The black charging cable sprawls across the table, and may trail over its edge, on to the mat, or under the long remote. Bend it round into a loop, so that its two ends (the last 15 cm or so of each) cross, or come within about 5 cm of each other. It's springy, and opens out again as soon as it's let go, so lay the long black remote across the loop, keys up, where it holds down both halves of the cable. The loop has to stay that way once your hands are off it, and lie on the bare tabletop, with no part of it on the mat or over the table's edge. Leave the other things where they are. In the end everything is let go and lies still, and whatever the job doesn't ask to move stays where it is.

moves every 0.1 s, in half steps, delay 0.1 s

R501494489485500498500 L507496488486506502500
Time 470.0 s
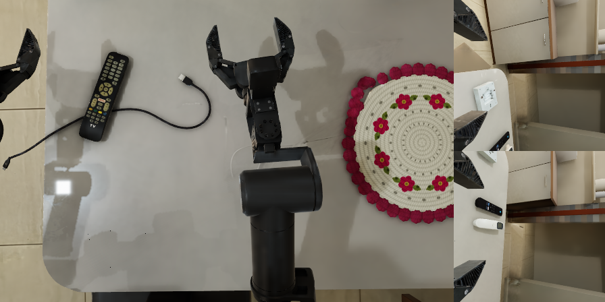C587 R516685324486529595599500515108e529679180 L405684320513526596599501486108e395680177

R502490479467500495500 L513492473472512504500
R505464482467500493500e525484580 L513472473473514506500
R504460484469500494500e521476596 L513472473473512506500e449478564
R508464485469500492500 L515474473471514508500e450472574
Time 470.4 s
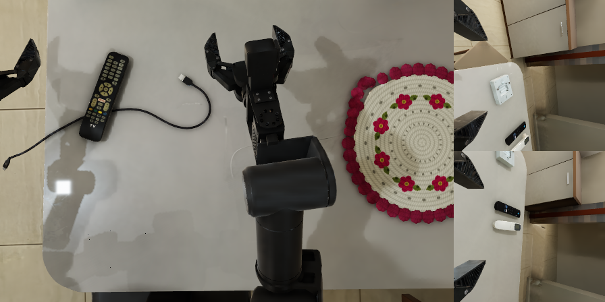C587 R516686318486551585599501515108e532678189 L408685315519545587598500478108e391678183

R510462483467500495500 L511476474472514510500
R501468498482500497500 L511478489485508506500
R520482482471504494500e599432578 L511482489485508506500
R523476473460504492500e593412594 L515492473474512510500
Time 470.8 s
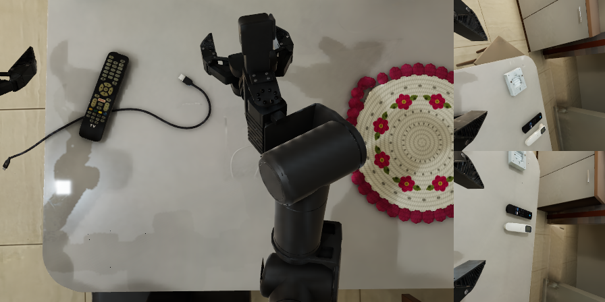C587 R514684316487564576599500516108e537672204 L411682310523560577596500471108e383673196

R523472464450506493500e591396603 L503488466466514514500e376392583
R528466459443508491500e616366602 L503484458459518516500e375368593
R538466456438516493500e639336594 L500482450454518519500e393358599
R552472450431526490500e642312585 L495478445450518522500e410348600
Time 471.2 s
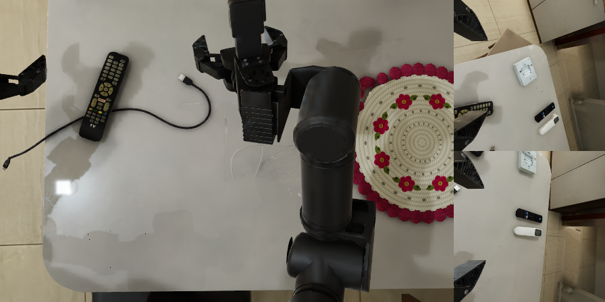C587 R510681313487575565598502517108e549660215 L416683306526571566593500463108e371662205

R566486448428536487500e624304573 L489478445449516525500e425340596
R575496450431542484500e593312559 L483482449449516527500e444338590
R572498459444542487500e558342542 L481486455454514528500e467346582
R550492471458536491500e530376531 L482490466460512528500e493368571
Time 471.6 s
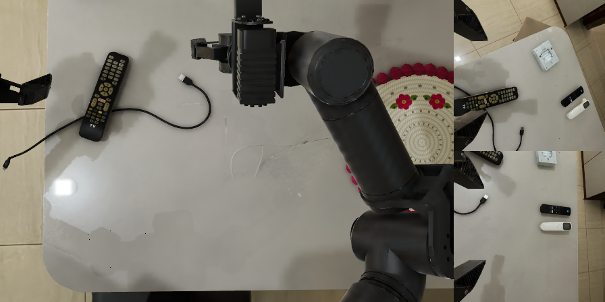C587 R513679305495594534600505501108e564634226 L420681296525588540587498451108e361641220

R528488482469530494500 L493496475470512525500
R514486482473526499500 L505498474473514522500
R511488478482530501500 L504498486485508515500
R512488476491534498500 L496498501498502507500e498462509
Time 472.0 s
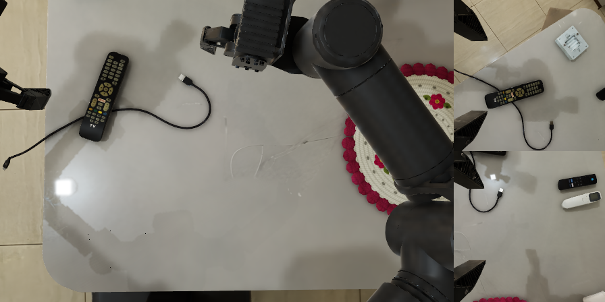C587 R517677300501599511597501478108e568617231 L420680290513598518583499444108e363621231

R507492467498534499500 L496502501e489472499
R505492465499536498500 L494496502
R504494478499522498500e517476487
R503496481499518498500
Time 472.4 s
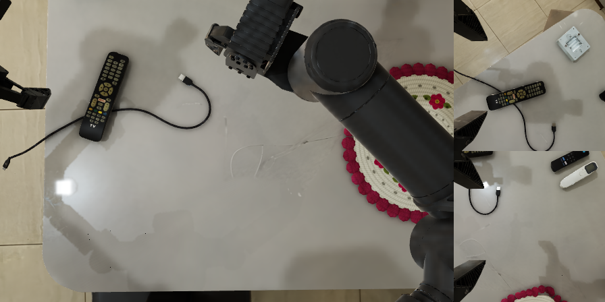C587 R518676294504600508589500454108e572612228 L419680290511598518583500444108e363616232

R505496480500522500500
R502498477500522500500 Le494476500
R502500485500512500500 Le491472498
R500500485500510500500 L495496504
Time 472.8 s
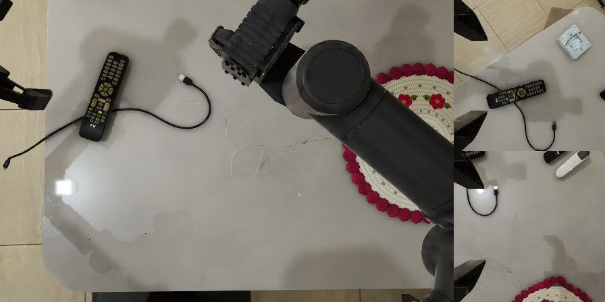C587 R519675290505600507582500442108e574610226 L420680289512598517583500444108e362615232

R503498487500514500500e507484494
R501498483500516500500e507482494
R504496486500516500500
R503498487500514500500 Le493472498
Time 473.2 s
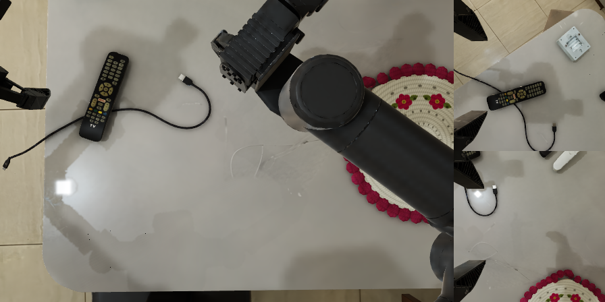C587 R519675288506600506575500434108e575609224 L419680290511598517583500444108e362613232

R502500491499508498500 Le493474498
R499500496 L496498501
hold
L503502497
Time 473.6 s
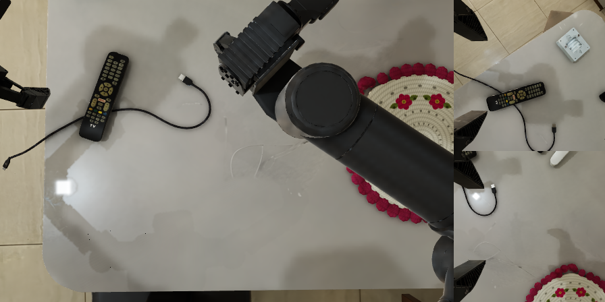C587 R519675286506600506572499430108e576608224 L419680290511598518583501444108e361611232

hold
hold
hold
hold
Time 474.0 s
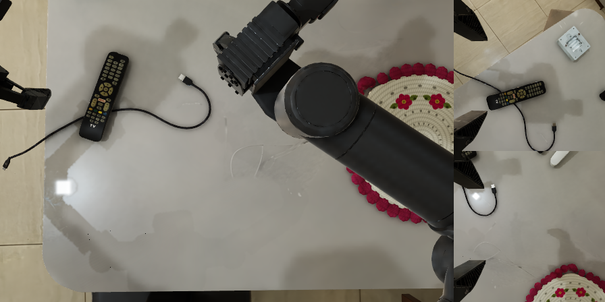C587 R519675286506600506572499430108e576608224 L419680290512598517583500444108e361611231

hold
hold
R470502498501514502500 L519508486509490493500
R441506496499528504500 L538516473518480489500
R450506493497518505500 L527518470510488493500
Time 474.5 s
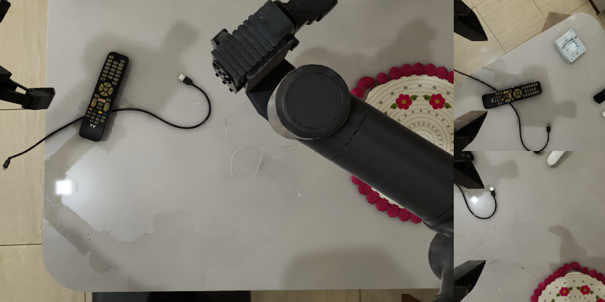C587 R516675287506600506566500425108e574609226 L422680289513596523586501449108e358612229

R459514493497516503482 L525532472509492493486
R455520494497524503482 L529548479514486492486
R450522491497520503484 L529556469510488493488
R450532493497520503472 L525560472507492494494
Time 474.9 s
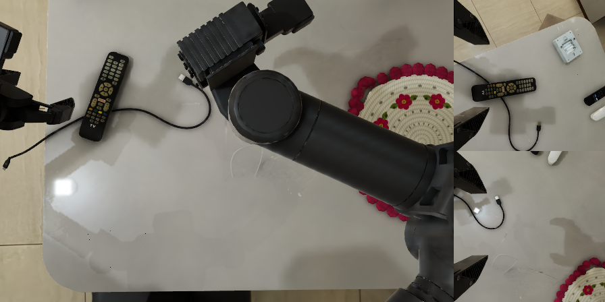C587 R506677286504600504553501415094e567611232 L427687285515593534590501457098e353619222

R449542496499524502478 L523564479509490495500
R450544493497522503484 L521566478507492496500
R452550493497520503494 L518570474505494496500
R455556496499520502500 L515570479505494496500
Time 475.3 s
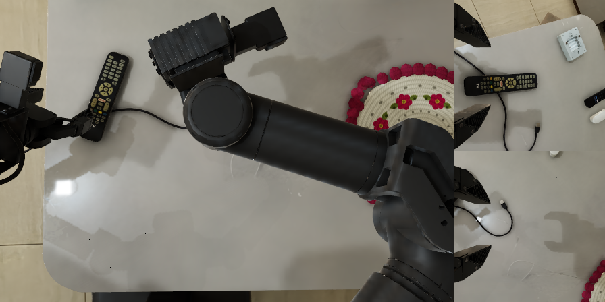C587 R496684285503600502539501408070e559615237 L431699282516589542593501463094e351627218

R459558493499518502500 L514568477503494497500
R476540494496512501500 L512544482
R482534495496508501500 L511536487499498498500
R483532499499510502500 L509532493
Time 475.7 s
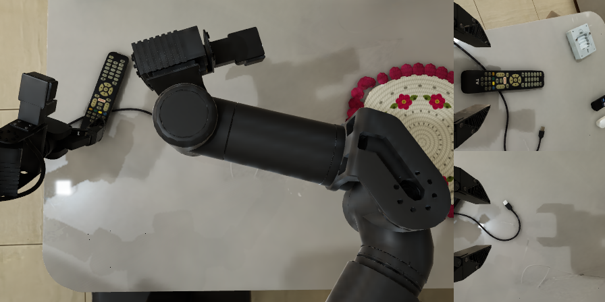C587 R490693285502600501529501404070e552620240 L434709280515588545594500467094e352633215

R482532497499508502500 L507536490500498500500
R487526497500506500500 L506530492502496499500
R489522499500506500500 L506526492
R491518498 L504522493
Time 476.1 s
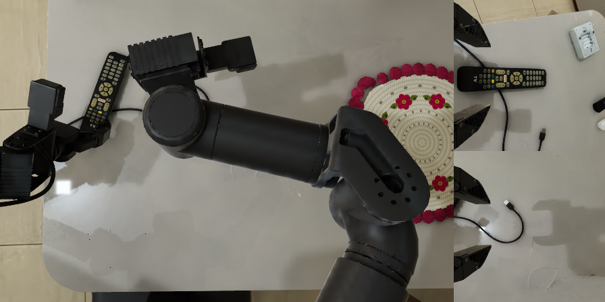C587 R486698285501600501524501403070e549624241 L435715279515587547595500469094e353636214

R493518498498504501500 L503518495
R493516498498506501500e491522496 L503516495499498498500
R491516498e491522496 L503518495e504518491
R491516496499504502500 L503516495500498500500e504518491
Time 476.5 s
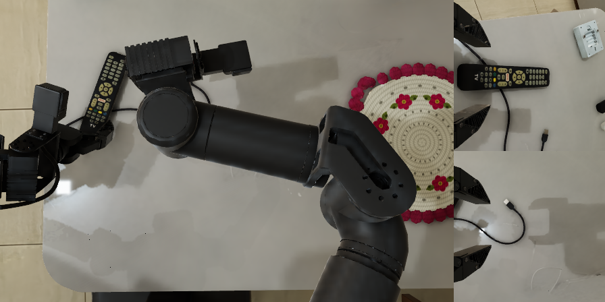C587 R485701284501600501521501402070e547626241 L435718278515587548595500469094e353638214

R496510499 L503510497
R500504500
hold
hold
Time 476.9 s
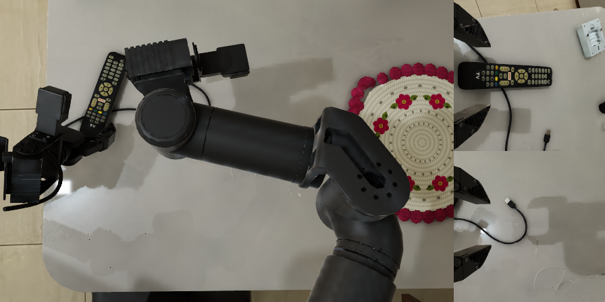C587 R484702284500600500520500402070e546628241 L436720278515587548595500470094e354640213

L501506504
L502512506
L502512506
L503514503500502500493
L502516501500502500493
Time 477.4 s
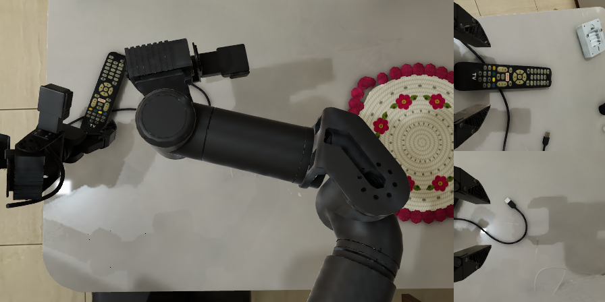C587 R484702284500600500520500402070e546628241 L436721279515586548595500470094e355641213

L502516499500502500494
L502514501500500500493
L503516503498500501495
L502516501
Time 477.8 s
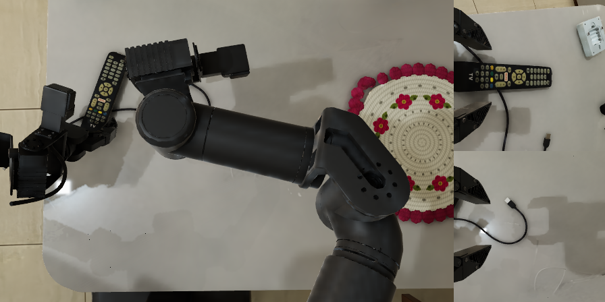C587 R484702284500600500520500402070e546628241 L436723280515586548595500470086e356642214

L502514501500502500495
L502516501
L502516499
L501516498498500501494
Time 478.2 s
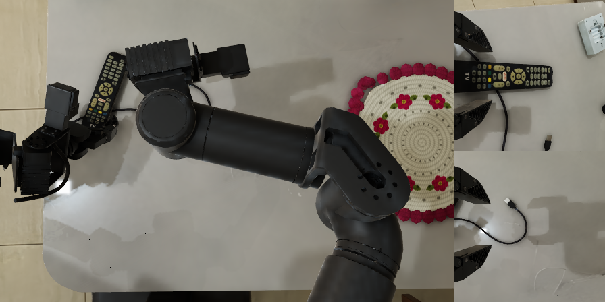C587 R484702284500600500520500402070e546628241 L437726281515586549595500469081e357642214

L501516498498500501495
L501514498
L501512496
L501510498
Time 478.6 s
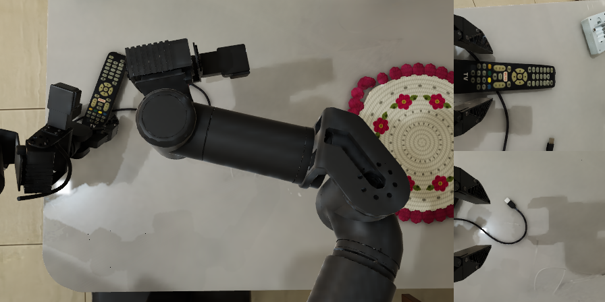C587 R484702284500600500520500402070e546628241 L437728281515586548595501469076e357643214

L501510496
L501510498
L501510496
L501510498
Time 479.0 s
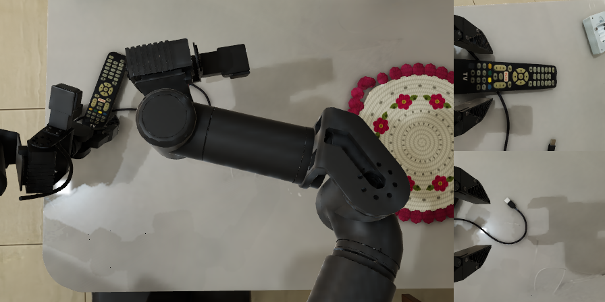C587 R484702284500600500520500402070e546628241 L437730281515586548595501469076e358644214

L501510498
L501510498
L501510496
L501510496
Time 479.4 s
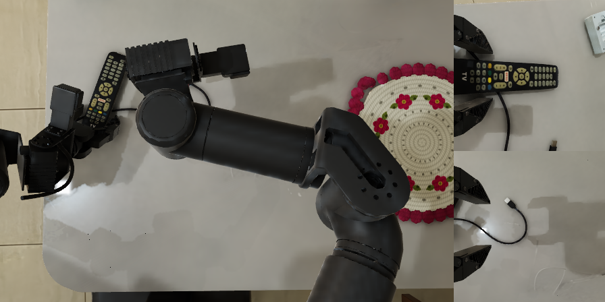C587 R484702284500600500520500402070e546628241 L437731281515586548595501469076e358644214

L501510496
L500500500
L500500500500500500500
hold
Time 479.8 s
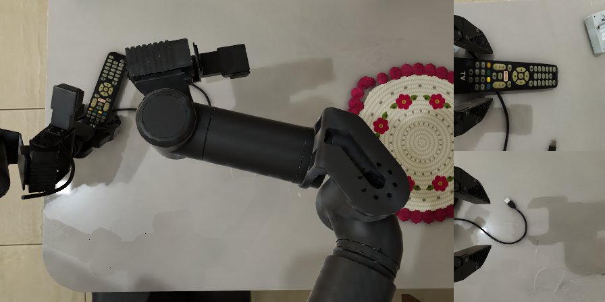C587 R484702284500600500520500402070e546628241 L437731282515586548595500469076e358645214

hold
hold
hold
L499494498
L499488498
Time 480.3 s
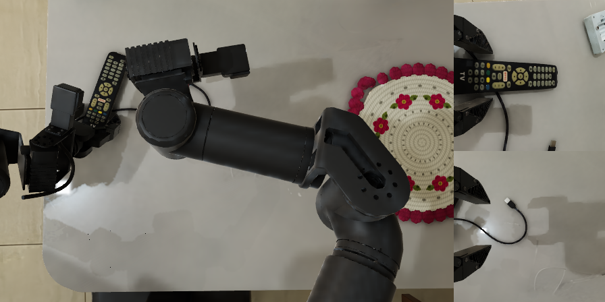C587 R484702284500600500520500402070e546628241 L437731282515586549595500469076e358644214

L500482500
L499478504
L499484504500500500460
L499492504500500500460
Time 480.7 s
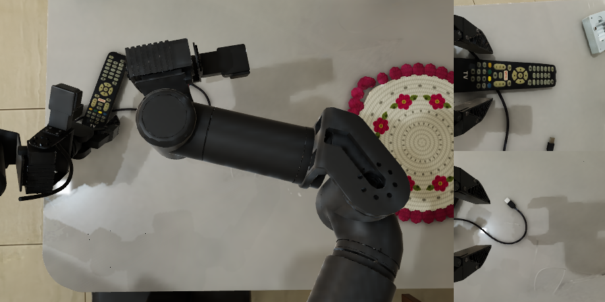C587 R484702284500600500520500402070e546628241 L437728281516586548595500469072e358644214

L499496504502500499460
L499498502502500499460
L501498502500500500460
L502498501500500500460
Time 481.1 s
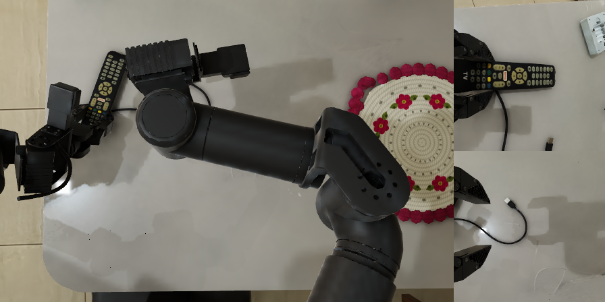C587 R484702284500600500520500402070e546628241 L437728282515586548595500469047e357643214

L501498502500500500460
L499470502
L499440502
R471502500 L486438494
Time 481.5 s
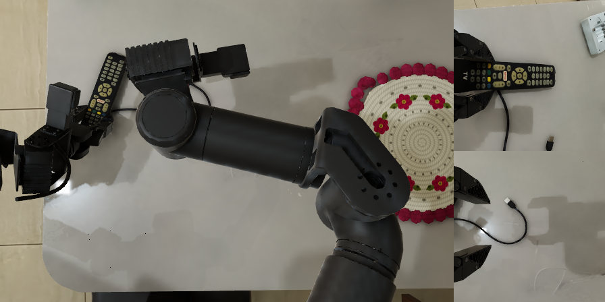C587 R484702284500600500520500402070e545628241 L437725281515587547595500469048e356642214

R441506498500502500500 L470454481504502499490
R427506493 L463472471
R430514495500502500489 L459480466502504499490
R431522497500504500489 L453486459501506498490
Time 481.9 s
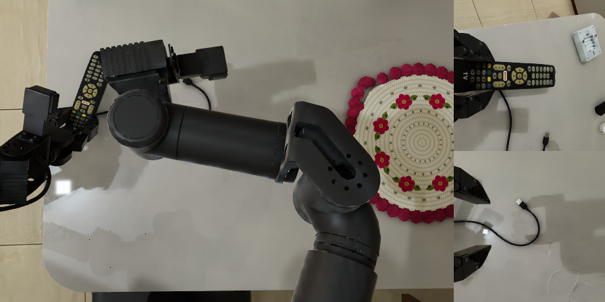C587 R474703284500600500518500402069e537630243 L431716277516586549595500468048e350636209

R434526494499502498492 L451492458
R440532494499502498500 L451494458502504499490
R443538495 L453496457
R448540494498502501500 L451500458500502500490
